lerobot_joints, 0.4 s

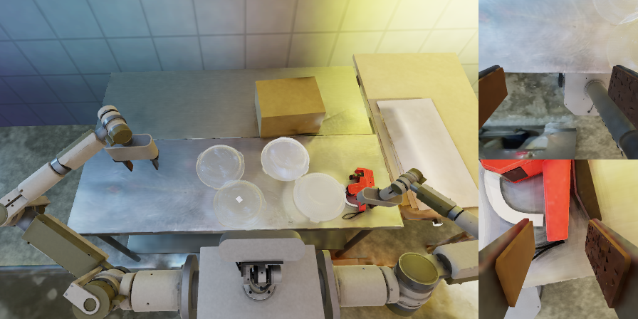R joints -23 8 -109 70 61 45, 387 -525 82, 20 -4 -98, -22 -98 0, 38. L joints -26 35 -108 -110 104 -56, 422 379 408, 3 -1 -100, 2 -100 1, 84. Camera -94 34 1317, 51 0 -86, -2 -100 -2
{"right_j1.pos": -22.8, "right_j2.pos": 7.8, "right_j3.pos": -109.2, "right_j4.pos": 70.1, "right_j5.pos": 61.1, "right_j6.pos": 45.3, "right_grip.pos": 45, "left_j1.pos": -25.5, "left_j2.pos": 34.8, "left_j3.pos": -107.8, "left_j4.pos": -109.9, "left_j5.pos": 103.7, "left_j6.pos": -56.4, "left_grip.pos": 100}

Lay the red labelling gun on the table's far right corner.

{"right_j1.pos": -25.2, "right_j2.pos": 9.8, "right_j3.pos": -106.9, "right_j4.pos": 68.9, "right_j5.pos": 59.4, "right_j6.pos": 45.2, "right_grip.pos": 44, "left_j1.pos": -25.5, "left_j2.pos": 34.7, "left_j3.pos": -108.1, "left_j4.pos": -109.9, "left_j5.pos": 103.5, "left_j6.pos": -56.7, "left_grip.pos": 100}
